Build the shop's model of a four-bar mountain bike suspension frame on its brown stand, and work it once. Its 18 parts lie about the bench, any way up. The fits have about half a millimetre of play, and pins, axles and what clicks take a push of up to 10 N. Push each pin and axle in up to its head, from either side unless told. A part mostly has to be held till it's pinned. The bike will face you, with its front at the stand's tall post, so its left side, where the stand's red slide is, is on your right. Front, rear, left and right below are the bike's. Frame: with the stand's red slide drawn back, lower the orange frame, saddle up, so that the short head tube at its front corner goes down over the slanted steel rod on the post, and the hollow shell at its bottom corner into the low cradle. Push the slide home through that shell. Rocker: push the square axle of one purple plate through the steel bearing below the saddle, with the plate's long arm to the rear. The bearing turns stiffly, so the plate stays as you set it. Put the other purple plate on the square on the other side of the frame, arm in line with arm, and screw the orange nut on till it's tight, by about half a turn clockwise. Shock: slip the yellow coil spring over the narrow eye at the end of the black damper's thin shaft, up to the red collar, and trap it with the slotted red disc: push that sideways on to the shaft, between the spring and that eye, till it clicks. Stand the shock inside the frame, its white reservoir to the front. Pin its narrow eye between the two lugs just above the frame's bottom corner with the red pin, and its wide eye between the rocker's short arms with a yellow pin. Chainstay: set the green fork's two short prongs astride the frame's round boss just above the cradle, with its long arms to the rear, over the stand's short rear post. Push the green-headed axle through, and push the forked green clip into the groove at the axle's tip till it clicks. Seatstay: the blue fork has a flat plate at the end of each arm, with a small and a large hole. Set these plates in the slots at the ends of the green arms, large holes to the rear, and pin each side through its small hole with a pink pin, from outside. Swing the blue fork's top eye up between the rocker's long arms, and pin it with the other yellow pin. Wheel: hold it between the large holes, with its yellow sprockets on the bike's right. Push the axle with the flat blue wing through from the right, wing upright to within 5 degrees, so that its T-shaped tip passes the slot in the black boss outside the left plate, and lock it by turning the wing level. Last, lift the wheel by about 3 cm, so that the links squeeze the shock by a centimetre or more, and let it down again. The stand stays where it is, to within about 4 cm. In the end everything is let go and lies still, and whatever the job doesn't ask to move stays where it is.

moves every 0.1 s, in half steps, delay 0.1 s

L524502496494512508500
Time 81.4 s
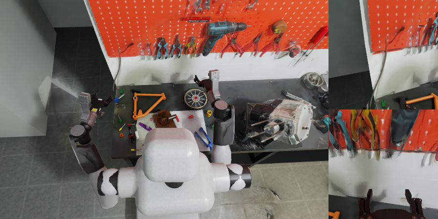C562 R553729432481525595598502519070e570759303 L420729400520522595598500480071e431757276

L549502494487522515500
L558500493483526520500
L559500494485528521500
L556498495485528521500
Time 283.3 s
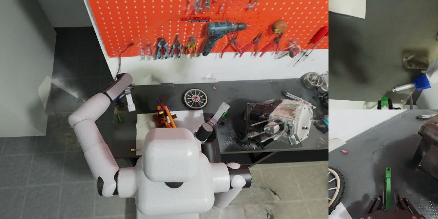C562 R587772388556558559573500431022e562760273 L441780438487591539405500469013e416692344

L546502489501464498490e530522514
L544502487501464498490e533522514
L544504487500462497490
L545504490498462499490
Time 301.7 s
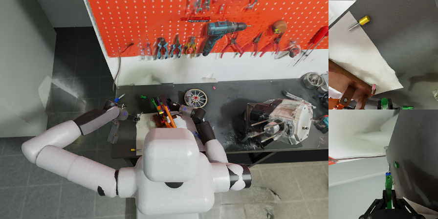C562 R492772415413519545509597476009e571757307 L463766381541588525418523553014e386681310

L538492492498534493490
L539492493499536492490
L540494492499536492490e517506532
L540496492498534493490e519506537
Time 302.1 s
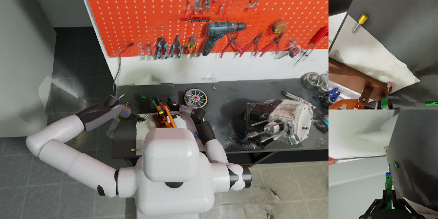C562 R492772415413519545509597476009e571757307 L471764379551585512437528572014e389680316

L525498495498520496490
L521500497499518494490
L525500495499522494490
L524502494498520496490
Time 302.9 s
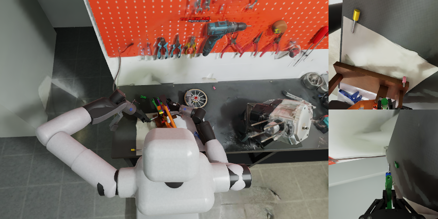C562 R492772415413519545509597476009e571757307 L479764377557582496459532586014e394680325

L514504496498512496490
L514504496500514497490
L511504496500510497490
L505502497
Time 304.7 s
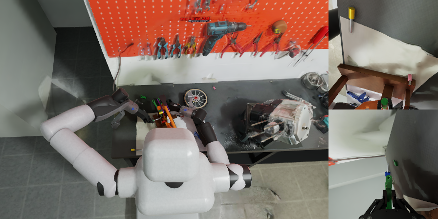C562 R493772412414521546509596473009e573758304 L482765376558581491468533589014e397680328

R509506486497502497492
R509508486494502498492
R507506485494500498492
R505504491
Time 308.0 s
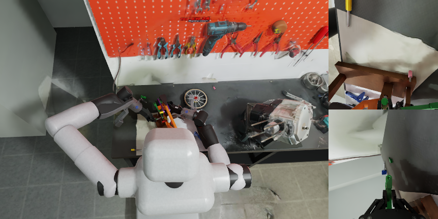C562 R495773409414525545511594469009e575758301 L487765378556582490468533589014e401680332

L517500504
L517500504
L513500503
L509500502
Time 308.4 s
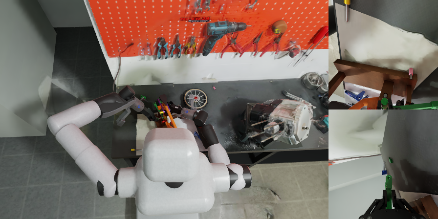C562 R495773409414525545511594469009e575758301 L489765379557582490468533589014e402681333

L509500502
L509500502
L509500502
L509500502
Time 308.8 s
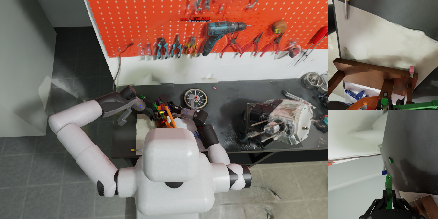C562 R495773409414525545511594469009e575758301 L491765380557582490468533589014e403681334

L510500500
L510500500
L509500502
L509500502
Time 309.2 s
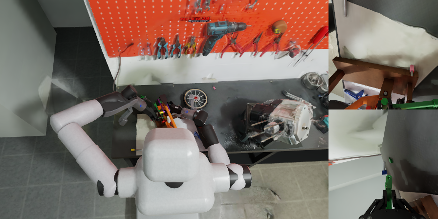C562 R495773409414525545511594469009e575758301 L492765380556582490468533589014e404681335

L507500501
L504500498
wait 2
L504500501
L509500502
L510500503
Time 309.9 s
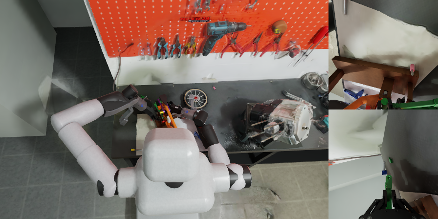C562 R495773409414525545511594469009e575758301 L493765380557582490468533589014e404681336

L510500503
L509500502
L509500502
L509500502
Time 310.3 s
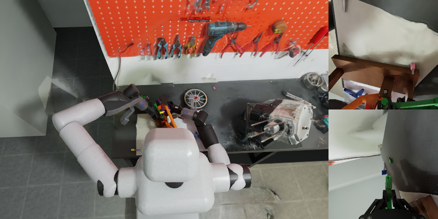C562 R495773409414525545511594469009e575758301 L494765381556582490468533589014e405681336

L507500501
L503500500
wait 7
R498498499500500500514
R498498499500500500508
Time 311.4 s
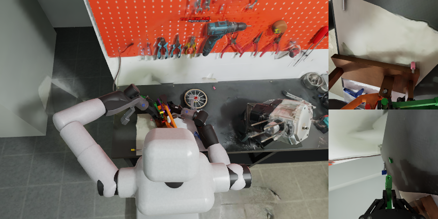C562 R495773409414525545511594469011e575758301 L494765381556582490468533589014e406681337

R500500500500500500505
R502504501
R503504503
R503504503
R529494493501500498500
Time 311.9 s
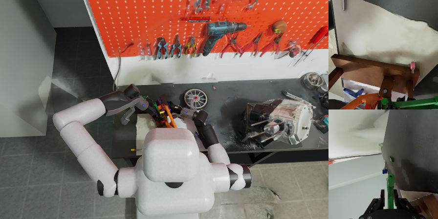C562 R495772409414525545511595469017e575758301 L494765381556582490468533589014e406681337

R557484482503498497500
R556490486
R533492517513494487500
R516488537524486481500
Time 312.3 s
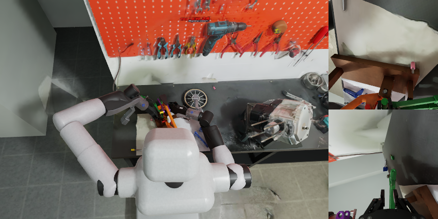C562 R502770406413526542516595474017e580757301 L494765381556582490468533589014e406681337

R509482549529484480500
R504488545529486480500
R497498539528486479500
R495502535528486479500
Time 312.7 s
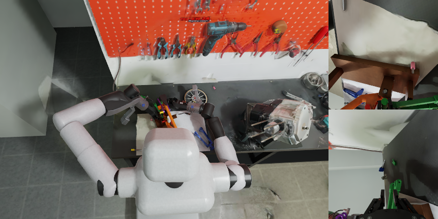C562 R502767414412530537531595498017e583753312 L494765381556582490468533589014e406681337

R492502532528486479509e526468550
R491504529528486479509e529464550
R491510529529486477505
R490508528529488477500
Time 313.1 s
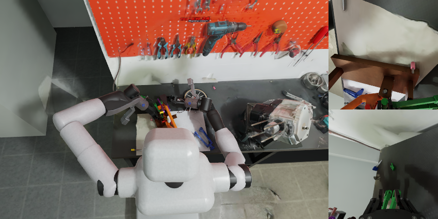C562 R499768418412534534542589519025e585748320 L494765381556582490468533589014e406681337

R488506527529488477500
R487506525529486480500
R485506524529484480500
R485508524529486477500
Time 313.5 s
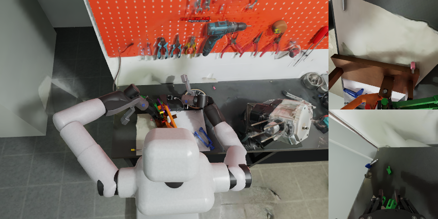C562 R494771422414541531552573545025e586742328 L494765381556582490468533589014e406681337

R484506523529486477500
R482506519528484479500
R479506519528484479500
R478504518528484479500
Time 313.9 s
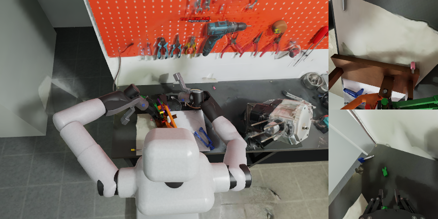C562 R491773424418548531555555562025e585737334 L494765381556582490468533589014e406681337

R474504515526482478500
R473504514526482478500
R471504513526482478500
R471508510525480476500
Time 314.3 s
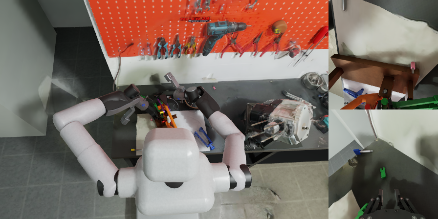C562 R486775426422556530553533578025e582732340 L494765381556582490468533589014e406681337

R469508506522482477500
R471506504519484480500
R476504504514488486500
R483504504512492489500
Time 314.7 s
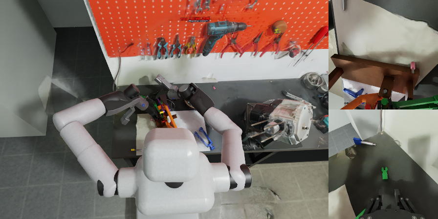C562 R480778426428564529547513587025e578728345 L494765381556582490468533589014e406681337

R485504503510492490500
R486502501508492491500
R487502503506494492500
R487502503506494492500
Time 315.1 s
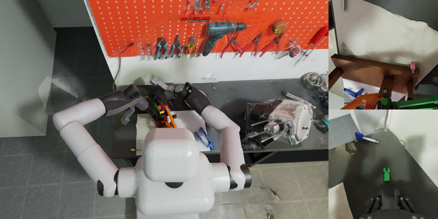C562 R477779426432567528542504591025e575726347 L494765381556582490468533589014e406681337

R486504501508494491500
R492500504507496495500
R496498505
R501498506
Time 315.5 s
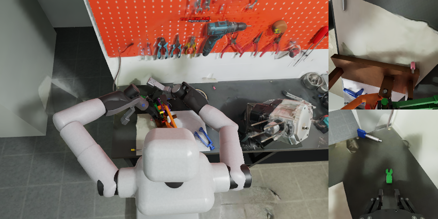C562 R475780426434569528539500592025e573725348 L494765381556582490468533589014e406681337

R501496506
R501496506
R501496506
R499498504
R500498503
R500498503
R501498506
R501498506
R502498504
R500498503
R501498506
R501498506
R502498504
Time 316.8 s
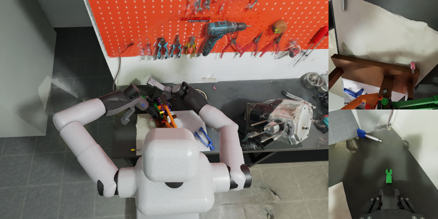C562 R475780426434569528539500592025e573725348 L494765381556582490468533589014e406681337

R500498503
R499498504
R501498506
R502498504
R502498504
R501498506
R501498506
R502498504
R502498504
R502498504
R501498506
R501498506
R488510511
R477518515
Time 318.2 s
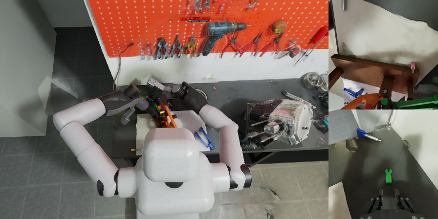C562 R475780426434569528539500592025e573725348 L494765381556582490468533589014e406681337

R474520512500502500500
R478516511
R485510509
R490506510
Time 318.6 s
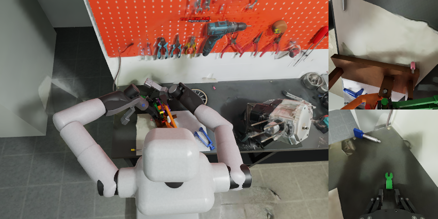C562 R471785428434570528540500592025e567725349 L494765381556582490468533589014e406681337

R491506511
R488506508
R489508507
R489506507
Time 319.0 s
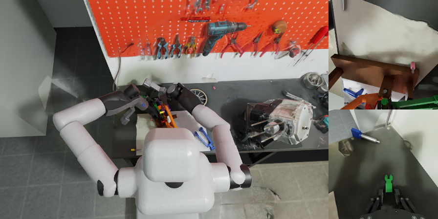C562 R469787429434570529540500592025e563725349 L494765381556582490468533589014e406681337

R492504506502500501489
R493500505502500501489
R499500504502500501479
R499500504502500501484
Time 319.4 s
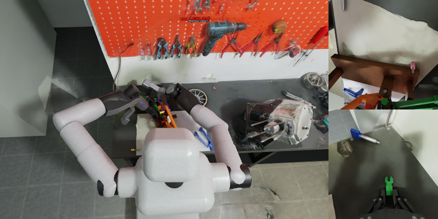C562 R468787429434569529540500592013e561725349 L494765381556582490468533589014e406681337

R499500504500500500488
R499498502501500498488
R499498502503500500488
hold
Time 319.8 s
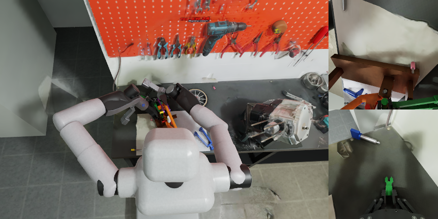C562 R467787429434569529540500592013e561725349 L494765381556582490468533589014e406681337

R503500505
R503500505
R503500505
R503500505
R503500505
R505500504
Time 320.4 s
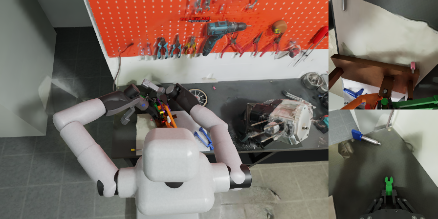C562 R467787429434569529540500592013e561725349 L494765381556582490468533589014e406681337

R503500503
hold
hold
hold
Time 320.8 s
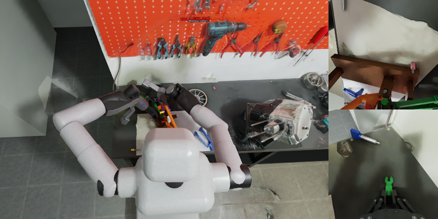C562 R468787430434569529540499592013e562725349 L494765381556582490468533589014e406681337

R503468503497500503490
R506438502496502505490
R521436507493506518490
R534450510487510528490
R548470508481514529490
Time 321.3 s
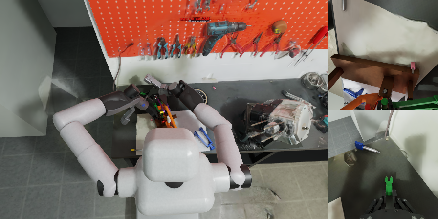C562 R470777430429564528542507590013e567725349 L494765381556582490468533589014e406681337

R541472503483514530490
R538472498481514529490
R541474495480514527490
R539472493480514527490
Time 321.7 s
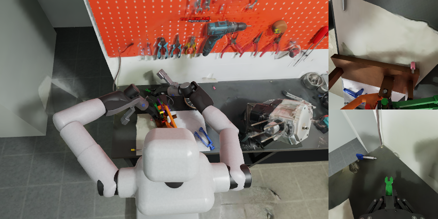C562 R479770431418550528548532582013e576729344 L494765381556582490468533589014e406681337

R539474491480516527490
R540476489480518525490
R541478488480516525490
R541478485478516526490
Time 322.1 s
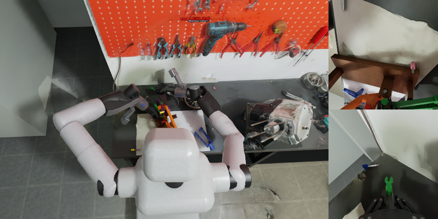C562 R486765429414539531549550572013e582734338 L494765381556582490468533589014e406681337

R544480484475518524490e520538451
R544482482477518522490e518540447
R543478479477520522490
R547484474475520521490
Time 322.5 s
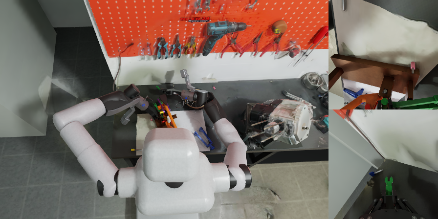C562 R496759426413530538547571552013e587742327 L494765381556582490468533589014e406681337

R549484473475518521490
R550488471475518518490
R551486470475518518490
R549488463475518518490
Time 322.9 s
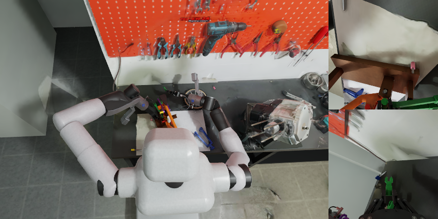C562 R506755421414525545541586531013e590748315 L494765381556582490468533589014e406681337

R552490460473518517490
R547492453472518515490
R546494450472518515490
R538496441472514515490
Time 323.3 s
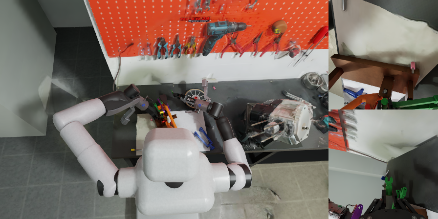C562 R516753412418525551532594506013e593752302 L494765381556582490468533589014e406681337

R534500434472514515490
R517504429473510514490
R503510424473506511490
R499508439480504509490e495504444
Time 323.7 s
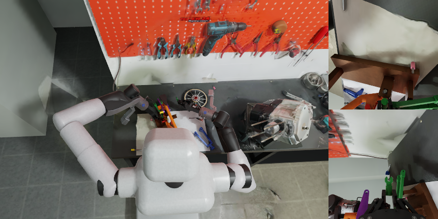C562 R520754399419527552522596484013e594753288 L494765381556582490468533589014e406681337

R487510440484502507490e487506447
R474510437482502509490
R470512436482500509490
R480508458489498507490
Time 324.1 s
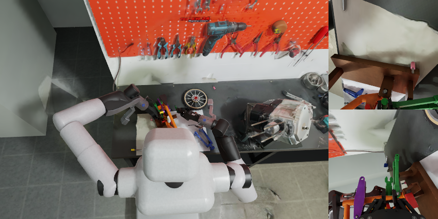C562 R517756387419530550517594472013e593753278 L494765381556582490468533589014e406681337

R480508468493498505490
R479506469495498503490e478506474
R477506468495498503490e475508474
R482502478496500505490
